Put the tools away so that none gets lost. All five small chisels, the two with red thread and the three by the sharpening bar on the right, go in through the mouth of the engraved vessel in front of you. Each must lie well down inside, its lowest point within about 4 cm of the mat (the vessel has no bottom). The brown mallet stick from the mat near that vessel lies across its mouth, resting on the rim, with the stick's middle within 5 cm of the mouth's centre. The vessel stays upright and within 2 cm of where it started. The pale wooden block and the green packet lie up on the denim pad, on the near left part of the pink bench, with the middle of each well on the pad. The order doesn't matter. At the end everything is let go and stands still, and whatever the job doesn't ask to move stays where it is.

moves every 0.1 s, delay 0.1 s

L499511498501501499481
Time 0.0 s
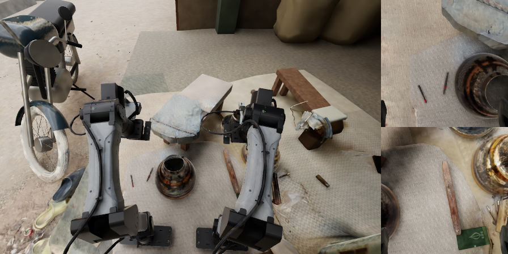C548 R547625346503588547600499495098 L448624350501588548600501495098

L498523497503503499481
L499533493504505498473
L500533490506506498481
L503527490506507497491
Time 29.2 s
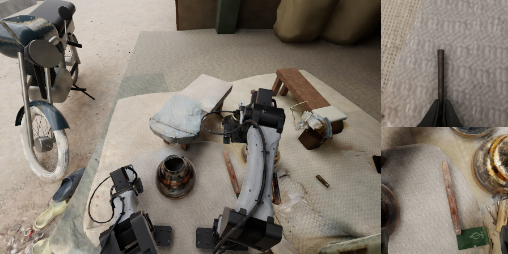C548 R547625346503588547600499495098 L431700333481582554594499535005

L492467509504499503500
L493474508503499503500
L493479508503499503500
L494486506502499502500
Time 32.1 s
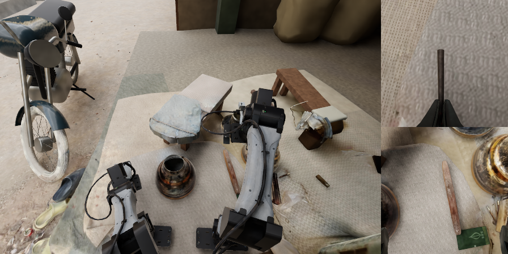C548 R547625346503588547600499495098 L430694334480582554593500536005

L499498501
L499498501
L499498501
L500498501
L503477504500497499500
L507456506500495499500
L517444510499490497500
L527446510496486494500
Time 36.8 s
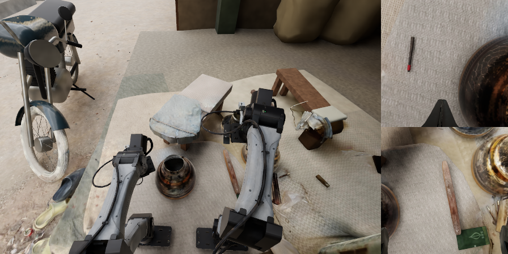C548 R547625346503588547600499495098 L449670336485592535590497544003

L477530499508507504511
L479533499507511505500
L484531499505512504500
L488529498504513503500
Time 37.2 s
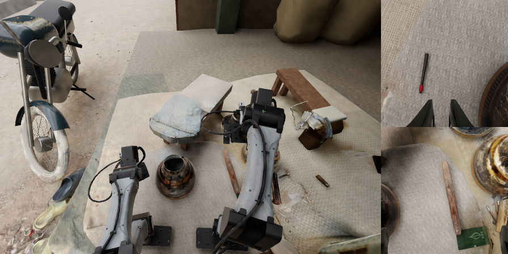C548 R547625346503588547600499495098 L439679336479586546590498544016

L491526499503512502500
L494524500502512501500
L497520501501511500500
L499516501500510499500
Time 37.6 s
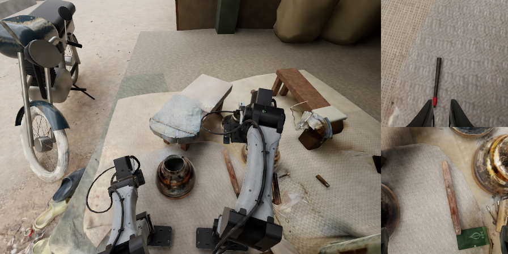C548 R547625346503588547600499495098 L433688335479583551592500538016

L501514501500508499507
L501511502501507499507
L501510501501506499500
L500509501501506499500
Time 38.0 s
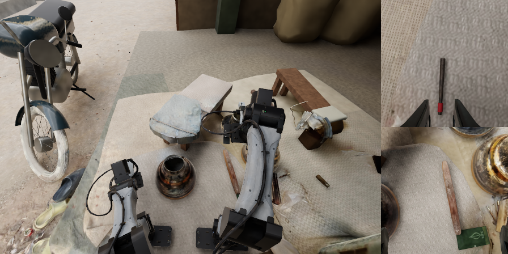C548 R547625346503588547600499495098 L432692335480582553594501535023

L500509501502506499500
L500509502502506499500
L503508501501506498500
L505505502500505498500
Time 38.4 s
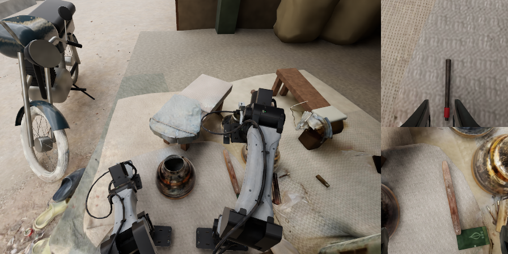C548 R547625346503588547600499495098 L430694335479581555594501533023

L506502503500504498500
L505501503500503498500
L504501503500503498500
L504501502500503498500
L504501503500503498500
L504501503500503498500
L504501503500503498500
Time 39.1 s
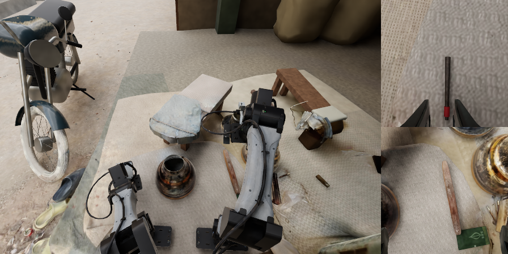C548 R547625346503588547600499495098 L430695335480582554595501533023

L504500503501503499500
L504500503501503499500
L503500503501503499500
L503500503501503499500
L504500503501503498500
L504500503501503498500
L504500503501503498500
L505500503501503498500
L505500503501503498500
L505500503501503498500
L504500503500503499500
L504500503501503499500
L503500502501503499500
L503500502500503498500
L504500502500503498500
L504500503500503499500
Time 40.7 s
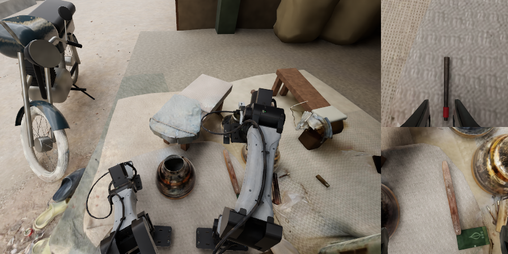C548 R547625346503588547600499495098 L431695335481582555595501532023

L503500502
L503500502
L502500502
L503502502500503499500
L504505503501504498500
L504510503501504498500
L505514501500504498500
L505517499499503498500
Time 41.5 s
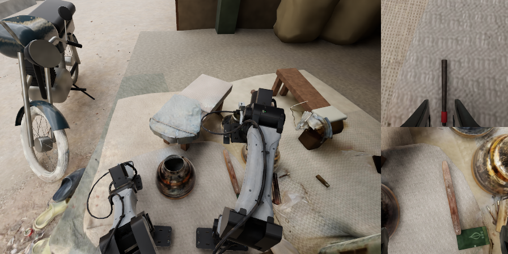C548 R547625346503588547600499495098 L431696336482581556595500530023

L504517499499503498500
L504514500499502498500
L504511500
L505511496497502497500
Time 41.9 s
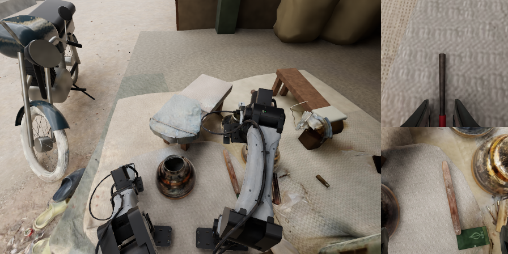C548 R547625346503588547600499495098 L431701336482581556595500530023

L507513491495502496500
L507512491495502496482
L507512491495502496482
L505512490495501498493
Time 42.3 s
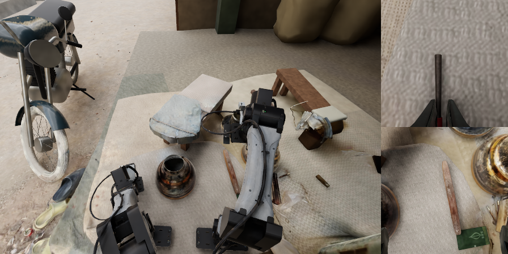C548 R547625346503588547600499495098 L432701336484581557596499529005

L506512490495501497500
L506512490495501497500
L505512490495501497500
L500498498498500500505
L495483505502500503500
L494475506502500503500
L493470507503500503500
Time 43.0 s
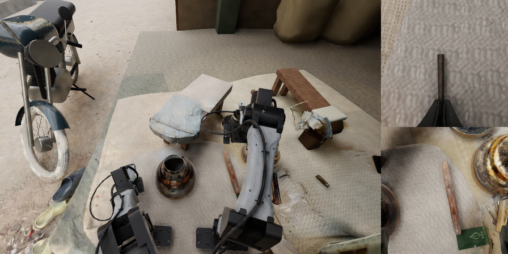C548 R547625346503588547600499495098 L432701335484582555596499529005

L492465511504500504500
L492466511505500504500
L493472511504500503500
L494477510504501503500
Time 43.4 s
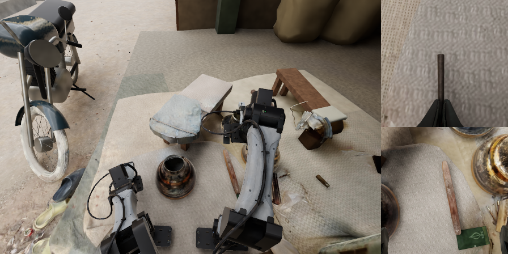C548 R547625346503588547600499495098 L432695335484582555596499529005

L495484508503501502500
L496489507502501502500
L497492506501501501500
L498495505
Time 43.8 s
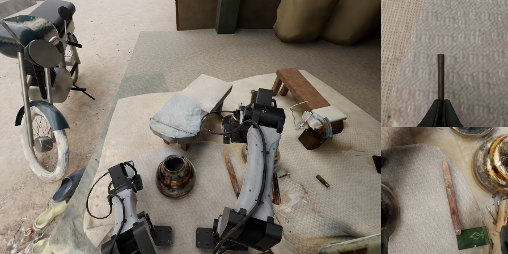C548 R547625346503588547600499495098 L432694335483582555596500529005

L498497504500501500500
L498497504
L498496504
L498494505
L498494505
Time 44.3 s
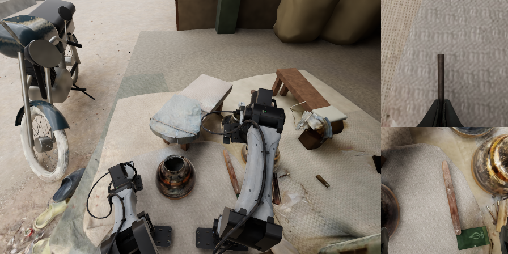C548 R547625346503588547600499495098 L432695334484582554596499529005

L498494505
L498494505
L498494505
L498494505
L498493505
L498494504
L499496503
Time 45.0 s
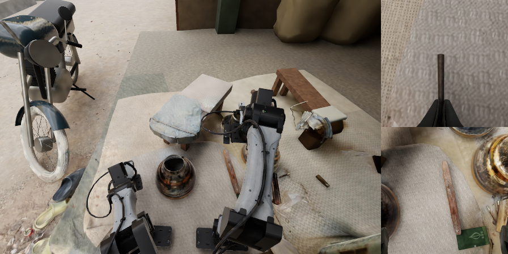C548 R547625346503588547600499495098 L432694335484582555596500529005

L499497502
L499497502
L499497502
L499497502
L499497502
L500498501
hold
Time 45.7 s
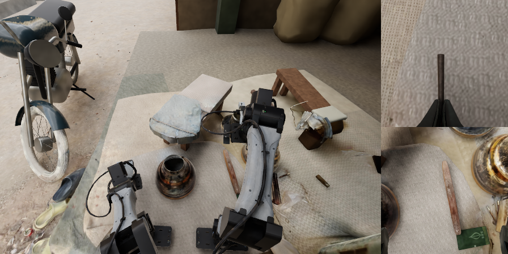C548 R547625346503588547600499495098 L432693336484582555596500528005

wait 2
L504478504500497499500
L507456507500494499500
L517444510498489498500
L526446508494484495500
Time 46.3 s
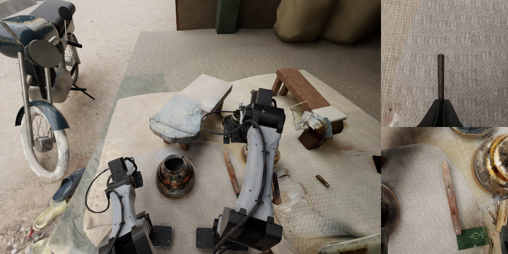C548 R547625346503588547600499495098 L435686336487585551596498528005

L533456504491479493500
L533459504490475493500
L534460504491473494500
L536460505493472495500
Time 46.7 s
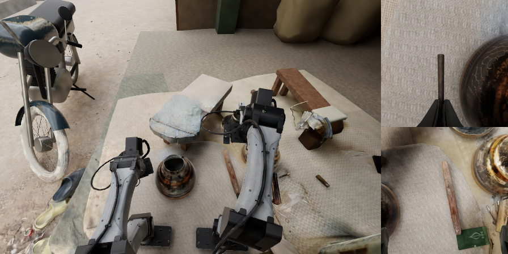C548 R547625346503588547600499495098 L452668337490593535592495539005

L537463506494472496500
L537466507495472496500
L535473506496475495500
L535478504496477495500
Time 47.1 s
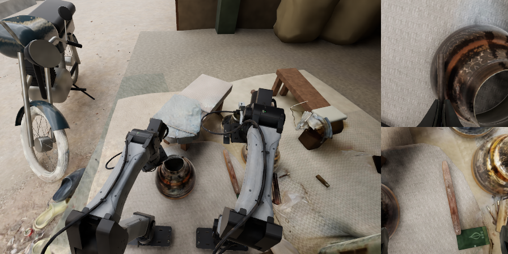C548 R547625346503588547600499495098 L465657338490597524584495554005

L523487502497482497500
L524491501496484497500
L527491499494485496500
L534493500493485495500
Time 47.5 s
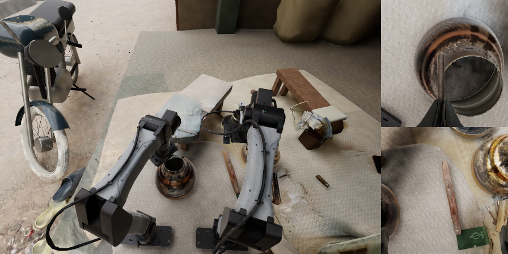C548 R547625346503588547600499495098 L475650339492598516574495567005

L536496501493485495500
L534502499491485495500
L533506498491485495500
L524510499490484494500
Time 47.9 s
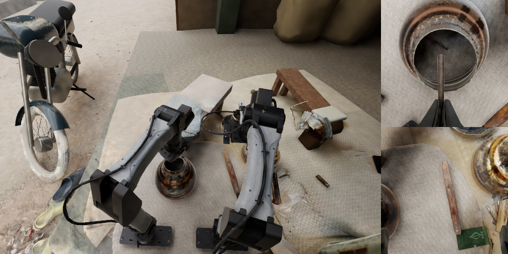C548 R547625346503588547600499495098 L487649341497600507565497576005

L516512500490484494500
L501522501491489494500
L490531503493494493500
L487529500494498496500
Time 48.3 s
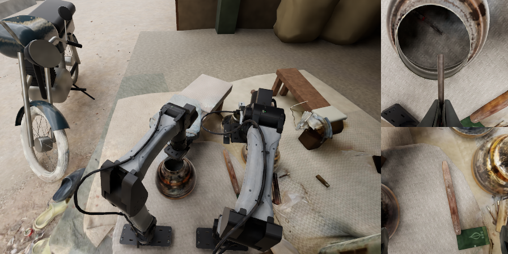C548 R547625346503588547600499495098 L489654343504600501555497583005

L485532496492501497500
L487533499493502496500
L487531498493502497500
L491531495495502499500
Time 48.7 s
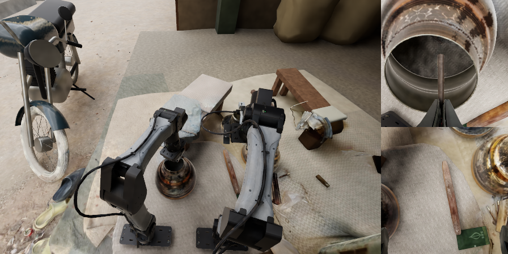C548 R547625346503588547600499495098 L485661345509600497554498584005

L495532494496503500500
L495532491496502501500
L494526491496501502500
L495522491496500502500
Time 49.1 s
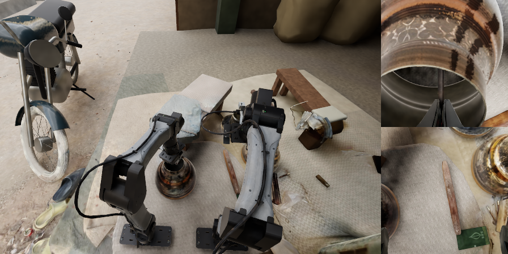C548 R547625346503588547600499495098 L484669346511599496556497583005

L495520492497500502500
L495520491496500502500
L495519491496500502500
L495519491497500502500
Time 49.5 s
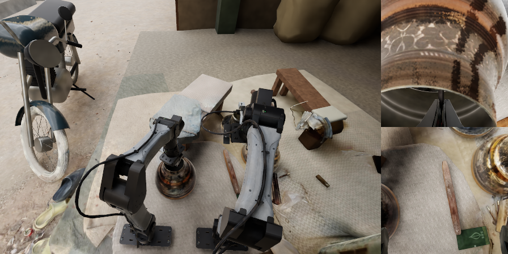C548 R547625346503588547600499495098 L484672346511599496556497583005

L495520491497500502500
L495517490496500502500
L496513491496500502500
L497511491497500503500
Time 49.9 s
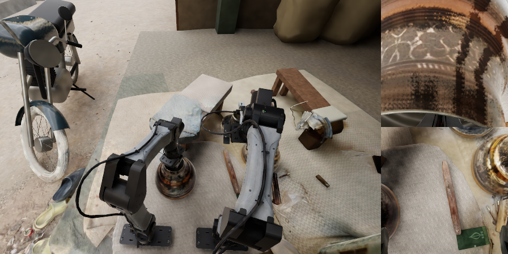C548 R547625346503588547600499495098 L484674346511599496556497583005

L496511491497500503514
L496511491497500503507
L496511491497500503500
L496511491497500503500
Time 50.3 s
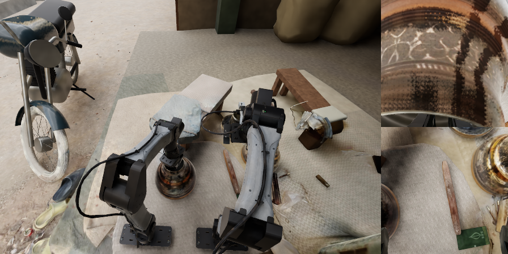C548 R547625346503588547600499495098 L484675346511599497556497583014

L496511490496500503500
L497511490496500503500
L497510491497500503500
L496510491497500503500
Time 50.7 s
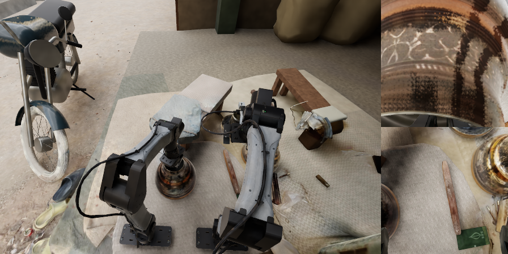C548 R547625346503588547600499495098 L484675346511599497556497583013

L496511491496500503500
L496510491496500502500
L496510491496500502500
L497511491497500503500
L496511491497500503500
L496511491496500503500
L496511490496500503500
L496511490496500503500
L496510490497500503500
L496510491497500503500
L496511490496500503500
L496510490496500503500
L497510490496500503500
L496510491497500503500
L496510491497500503500
L496510491496500503500
L496510491496500503500
L497510491497500503500
L497510491497500503500
L496510491496500503500
L496510491496500502500
L496510491496500502500
L497510490496500503500
L496510491497500503500
R510511498501501500489 L496496491499500505500
R521521496501502500489 L496482492501500507500
R519521494500501501495 L496480495503499507500
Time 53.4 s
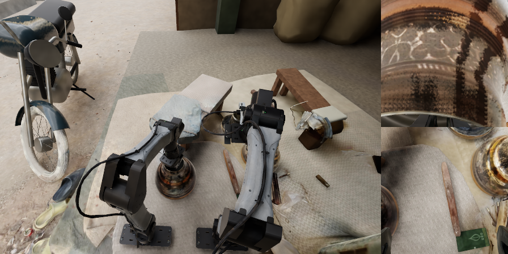C548 R550629347504588547600499493088 L484674344509599494556500583013

R519521493501499501488 L497475501506499507500
R520523494503499500488 L493475498504499509500
R523528492503499500495 L492473498504498510500
R522530491502499500489 L483473498506502510500
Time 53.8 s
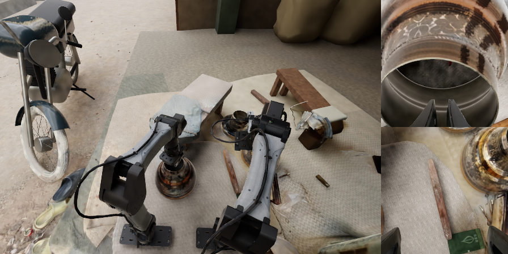C548 R558637345506588548599499489076 L484665344504600496557501582013

R523531492502498500489 L474473498508505510500
R522530492503498500494 L468472497509508509500
R521531492502498501488 L465475497509510509516
R520531493502498502488 L463482495507512509516
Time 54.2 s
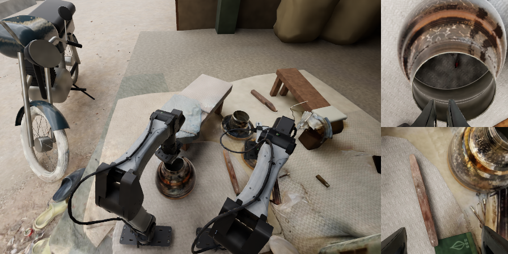C548 R568648342507587549599499486060 L477657343498600502561499579020

R521532494502499502495 L463487493505513509508
R514526496501498502500 L470492493503511508500
R515529494501498502500 L468491493504512509518
R520529494504499500500 L464490493504513510518
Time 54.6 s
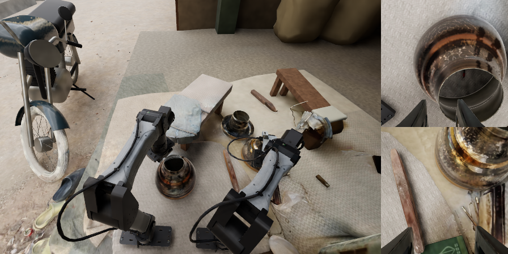C548 R574656341508586550599500485054 L470653342495600508568497574032

R521531492504500500500 L462490492505514510508
R519534492503499501500 L462490492505515511518
R520534493503499502500 L462490492505516511518
R520535493503499502500 L463492492504515511509
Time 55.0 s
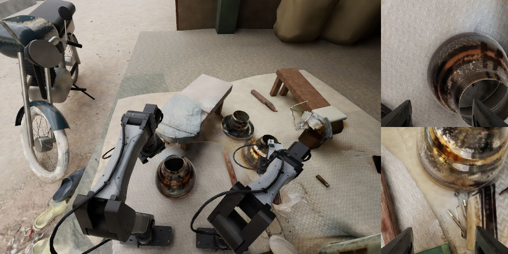C548 R584666339512583554598498482054 L458647341491598519576495564062

R518536492503499502500 L465493493504516510518
R517537492503499502500 L467493493503516510517
R516538492503499502500 L468494492503516509508
R513540493503499502500 L469492494504517509500
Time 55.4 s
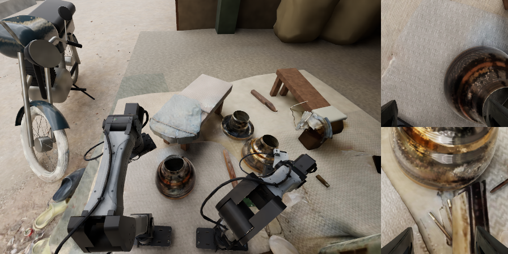C548 R593678336514581556598498479054 L447642340487595527584496555079

R509539494503499502500 L473490495504516509500
R505536495502499503500 L478491496503515508500
R501525496502499503500 L486494497502512506500
R498521497501499502500 L489493499503510505500
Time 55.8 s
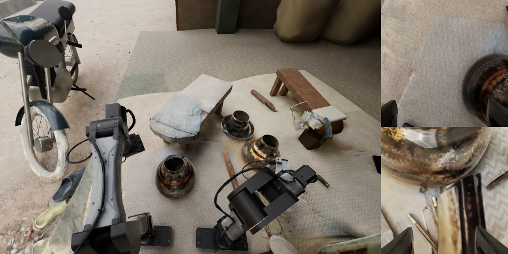C548 R597689335514580558598498478054 L439639339483593533589500545079

R497519499 L490491500504509504500
R496520498 L489489500505508504500
R495519498501499503500 L491489500505507504500
R495516498501499503500 L494490500505506504500
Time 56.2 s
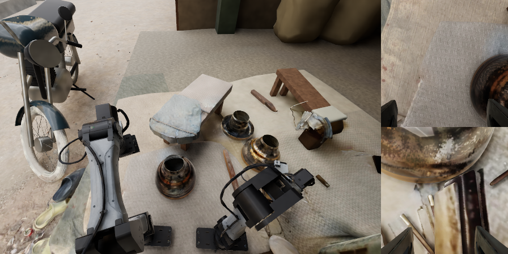C548 R597693335515580558598497479054 L435637338483591537592502539079

R495512498501499503500 L497493500503504503500
R495508498 L499498499501503502500
R496505499 L500502499
R496505499 L500506498499500500500
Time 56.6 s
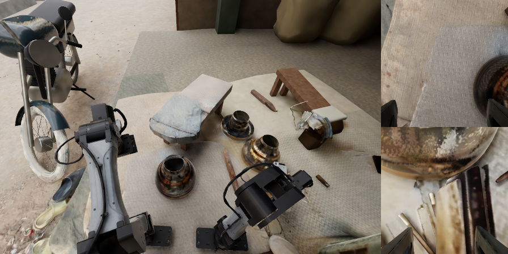C548 R597695335514580558598498479054 L434636338483591539593503536079

R496505500 L501508497
R495505500 L501508497
R495505499 L501508497
R495505499 L501508496
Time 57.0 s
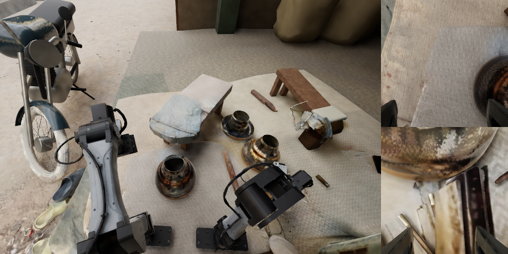C548 R597695335514580558598498479054 L434636338482590539593503535079

R495505499 L501508496
R495505500 L501508496
R495505500 L501509497
R495505500 L501509497
R495505500 L500507497
R495505499 L500506498
R495505499 L500505498
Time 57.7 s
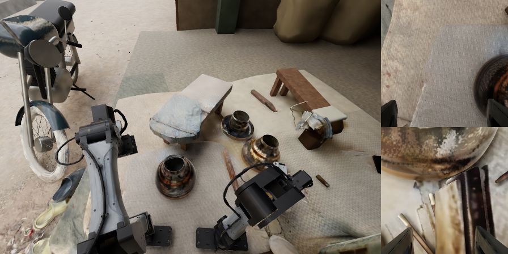C548 R597695335514580558598498479054 L434636338483591539593503535079

R495505499 L500505498
R495505500 L500505498
R495505500 L500505498
R496504500 L500505498
R497503500 L500505498
R497503500 L500503499
